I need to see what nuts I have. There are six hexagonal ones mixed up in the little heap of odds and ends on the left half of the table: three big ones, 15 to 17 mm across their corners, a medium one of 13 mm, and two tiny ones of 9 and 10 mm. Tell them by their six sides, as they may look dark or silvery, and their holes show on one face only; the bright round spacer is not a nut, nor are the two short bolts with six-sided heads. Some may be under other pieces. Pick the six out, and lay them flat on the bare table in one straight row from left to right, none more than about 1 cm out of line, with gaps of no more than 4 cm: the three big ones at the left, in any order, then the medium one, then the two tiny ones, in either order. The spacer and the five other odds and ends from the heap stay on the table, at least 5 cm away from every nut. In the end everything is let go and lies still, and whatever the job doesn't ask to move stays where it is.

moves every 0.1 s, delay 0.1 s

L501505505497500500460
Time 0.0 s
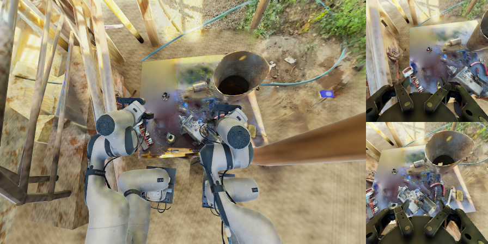C570 R547684317504587549600500493089e559637165 L439686327504587549600499494089e448637175

L503511510494500501460
L506520521492500501460
L508526531490500501460
L508520529492500501460
L510522534492500500460
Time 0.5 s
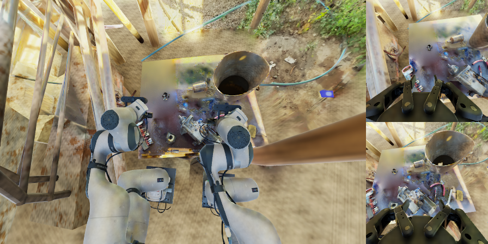C570 R547684317504587549600500493089e559637165 L439693330503590543600500493048e448630183

L513524537493500500460
L514527541493500500461
L513521534494500499470
L513523535494499499480
L514524537494499499489
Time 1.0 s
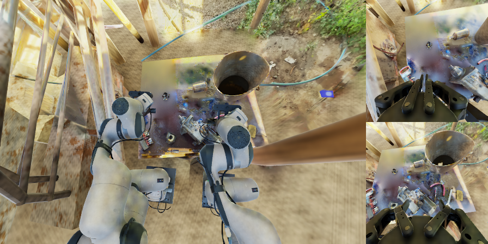C570 R547684317504587549600500493089e559637165 L441702339502593536600500492006e447619198

L515527540494499499500
L514522534495499499500
L514525536494499499500
L514527538494499499500
L515530541494499499500
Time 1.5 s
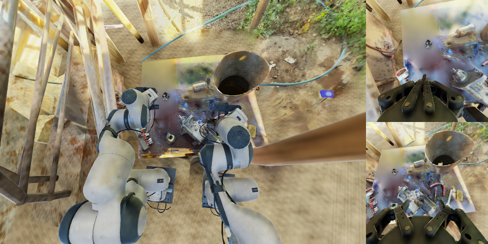C570 R547684317504587549600500493089e559637165 L444712349502595530600501492000e447612216

L514524535495499499500
L514527536495499499500
L514528538495499499500
L514531540494499499500
L512525535495499499500
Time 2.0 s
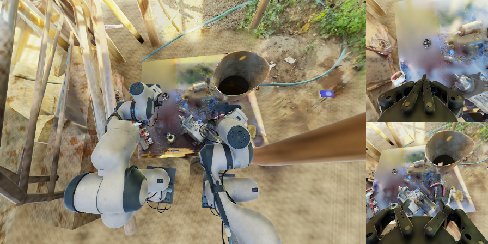C570 R547684317504587549600500493089e559637165 L447723359502597524600500492000e447609235

L513528536495499500500
L513530537495499500500
L513533539495499500500
L511527534496499501500
L510529535495499501500
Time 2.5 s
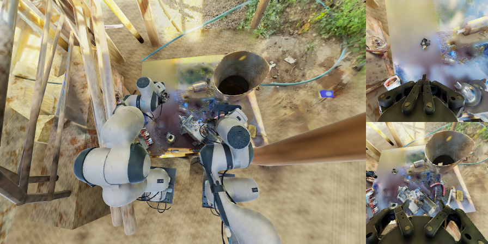C570 R547684317504587549600500493089e559637165 L450735369503599516600499492000e447612255

L510531536495499501500
L510534538495500502500
L508529532495500502500
L508531532495500502500
L509533532494499502500
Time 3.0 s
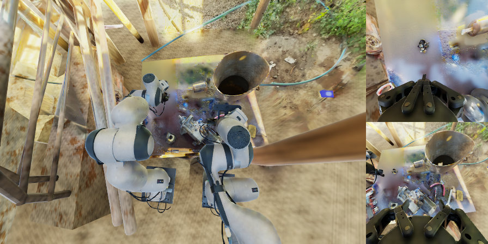C570 R547684317504587549600500493089e559637165 L452746378502599511600499491000e447617270

L509536533493499502500
L508529528494500502500
L507532527494500502500
L506535527493500502500
L506537526493499502500
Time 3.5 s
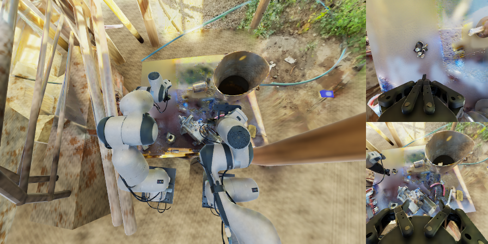C570 R547684317504587549600500493089e559637165 L455758386502600506600499491000e448625284

L505531524494499502500
L505529521496499502500
L504525517497500502500
L503521514498500502500
L502517512
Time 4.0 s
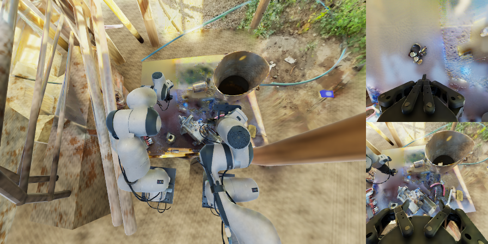C570 R547684317504587549600500493089e559637165 L456771392502600501600498491000e448634295

L501513512
L501511511
L501509510
L501509509
L501509508
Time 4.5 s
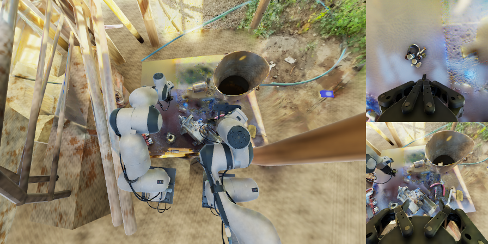C570 R547684317504587549600500493089e559637165 L457776393502600499600498491000e449638298

L501509508
L501506508
L500503508
L500501508
L500499508
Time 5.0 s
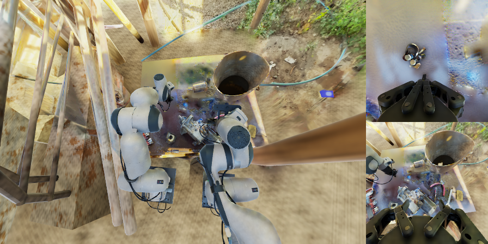C570 R547684317504587549600500493089e559637165 L457779393502600499600498491000e449640300

L500499508
L500499507
L500500506
L500500504
L500501502
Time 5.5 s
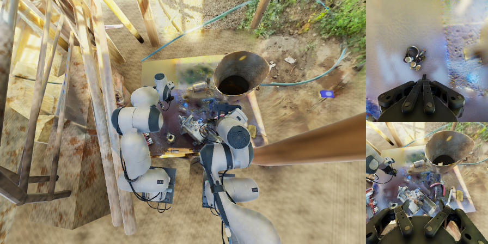C570 R547684317504587549600500493089e559637165 L457778395501600500600499491000e449640300

hold
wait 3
L500501499
L500503499
L500506499
L500508499
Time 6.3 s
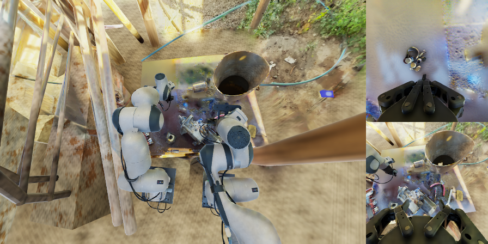C570 R547684317504587549600500493089e559637165 L457779395500600500600500492000e449641301

L500508500
L500508501
L500508502
L500509502
L500511501
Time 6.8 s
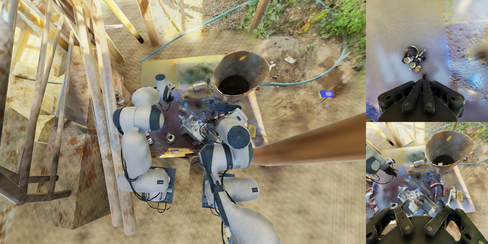C570 R547684317504587549600500493089e559637165 L457781395500600500600500492000e449642301

L500500500
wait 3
L500487500
L500474500
L497465510500505500500
L495459518499509500500
L491465527498512500540
L488474535498513500540
L486485538497512499540
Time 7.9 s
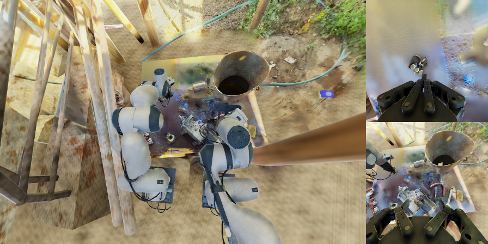C570 R547684317504587549600500493089e559637165 L456769403499600502599501484012e449642301

L487499537497513499534
L490508534497514498525
L494512527497512498517
L498513517497513498508
L501511510498515498500
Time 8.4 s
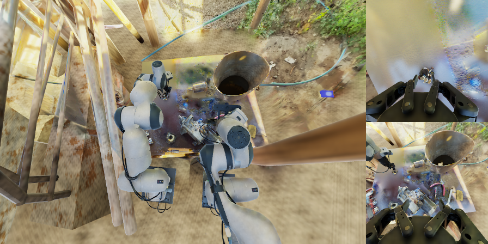C570 R547684317504587549600500493089e559637165 L451769414498600502596502472046e448648305

L502508504498512498500
L502505501498508497500
L501502500498505497500
L501500500498504497500
L501499499498503497500
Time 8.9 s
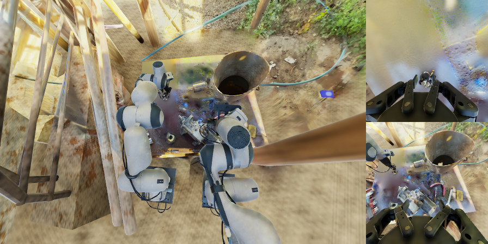C570 R547684317504587549600500493089e559637165 L451772416498600501593503464046e447652308

L502499499498503497500
L502499498498503498500
L502499498498503498500
L501502499498502498500
L500505500
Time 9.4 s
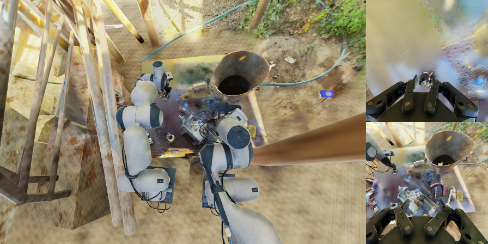C570 R547684317504587549600500493089e559637165 L452772416499600500592501462046e446652308

L500509500
L500511500
L501509500
L502508501
L502507502
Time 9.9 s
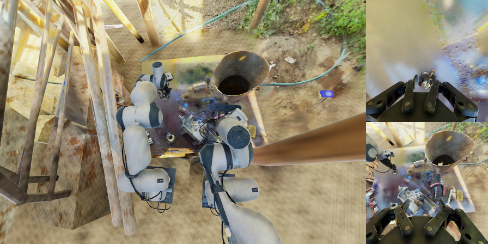C570 R547684317504587549600500493089e559637165 L451775415500600499592500462046e446654309

L501506501
L501506501
L501504501
L501502502
L501501503
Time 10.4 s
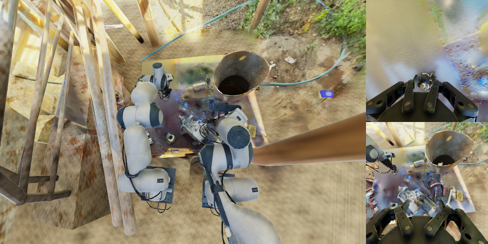C570 R547684317504587549600500493089e559637165 L451777415500600498592499462046e446655309

L501501503
L501501503
L501501502
L501501502
hold
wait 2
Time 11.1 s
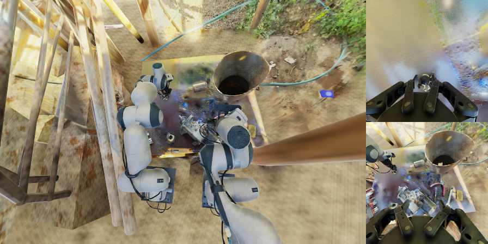C570 R547684317504587549600500493089e559637165 L452777416500600499592500461046e446655310

hold
hold
L500500499500500500460
L500500499500500500460
L500500499500500500460
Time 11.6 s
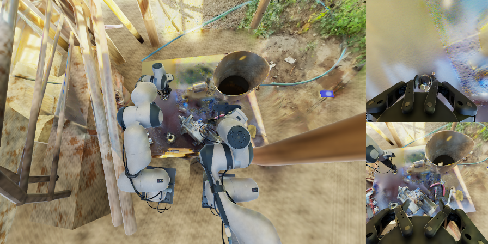C570 R547684317504587549600500493089e559637165 L452777416500600500592500461040e446655310

L500500499500500500463
L500500499500500500463
L500500499500500500463
L500487499
L500473498
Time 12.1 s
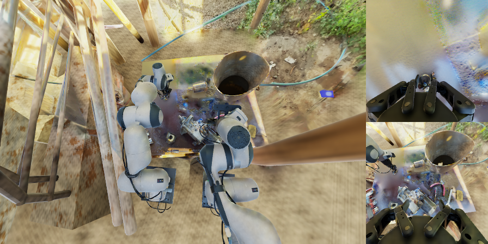C570 R547684317504587549600500493089e559637165 L452777416500600500592500461037e446655309

L500469498
L500467497
L493472497498494500490
L486478498497489500490
L473484504497484500490
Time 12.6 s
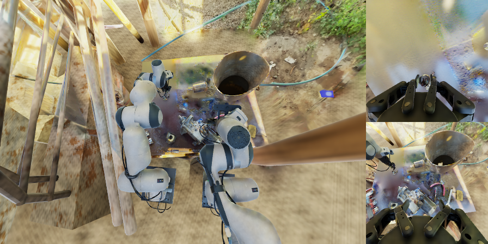C570 R547684317504587549600500493089e559637165 L451769418500600502593501463036e445653308

L463487511497482499490
L465490513497484499490
L465496518498483498490
L466502521498483498490
L472506521498484497490
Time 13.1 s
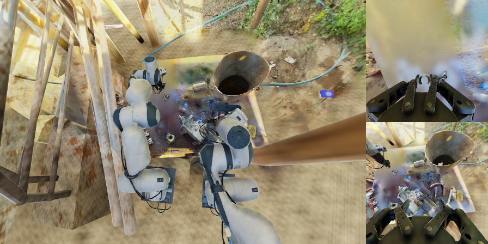C570 R547684317504587549600500493089e559637165 L436766422498600501598502480036e442655309

L476512520498483497490
L480516519499481497490
L489518514499479498490
L497518510499478498490
L503515506498484498490
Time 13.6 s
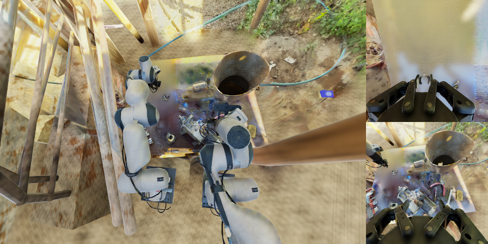C570 R547684317504587549600500493089e559637165 L427771426498600501600502497036e439663312

L505511505498489498490
L505506505499493498490
L504502504499495499490
L504501503499496499490
L504501503499496499490
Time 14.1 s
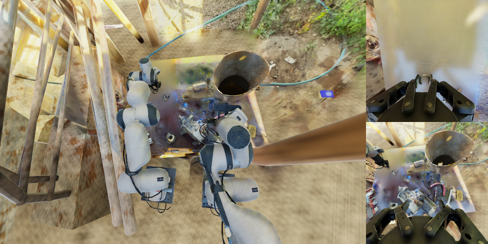C570 R547684317504587549600500493089e559637165 L427776427499600500600501506036e439667314

L504503503499496499490
L504504503499496499490
L504503503499497499514
L504501504499497499509
L503499504500497499509
